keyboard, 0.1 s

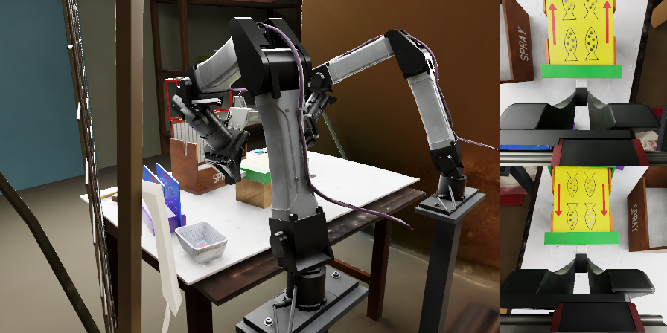R 124 324 1125, -52 59 -62, -76 1 65, 22. L -42 321 934, 47 73 50, 74 -2 -67, 22. Camera 427, 0 31 95, 100 1 0

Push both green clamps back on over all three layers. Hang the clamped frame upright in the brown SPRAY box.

R> d1 f1 l1 x15 L> a5 r1 q1 j1 x15
